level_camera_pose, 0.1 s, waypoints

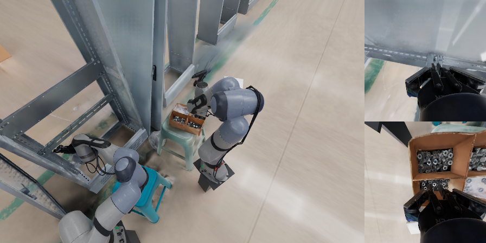R 126 1125 782, 0 100 0, -92 0 39, 27. L -852 1087 464, -99 14 -9, -13 -98 -15, 14. Camera 1208, 0 84 54, 100 0 0
R532781445500600500408500539027 L287772366401514491487402485014

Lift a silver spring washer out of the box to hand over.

R532781447500600500408500539027 L283772365401511492490401486000
